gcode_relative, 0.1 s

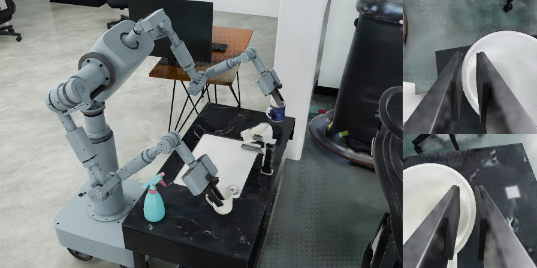R 590 -353 98, 64 -9 -76, -15 -99 0, 13. L 666 442 110, 60 -11 -79, -18 -98 0, 12. Camera 922 -1472 1206, -28 78 -56, 94 34 0

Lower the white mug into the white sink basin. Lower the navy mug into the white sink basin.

T1 G91 G1 X-2.5 Y15.8 Z-1.2 A-0.4 B0.2 C1.7 S0.0
T2 G91 G1 X-4.9 Y-7.9 Z10.8 A0.6 B0.0 C-0.7 S0.0
